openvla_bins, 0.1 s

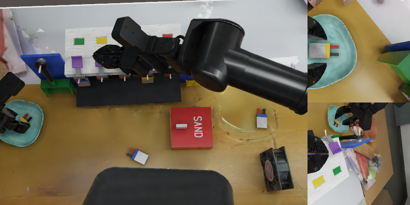R -140 -117 888, -78 -8 62, 30 -92 26, 0. L -423 59 1087, 9 15 98, 79 60 -17, 45. Camera 1104, 0 -27 -96

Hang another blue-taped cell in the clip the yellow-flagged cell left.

128 128 128 128 128 128 0 128 127 122 128 128 128 111
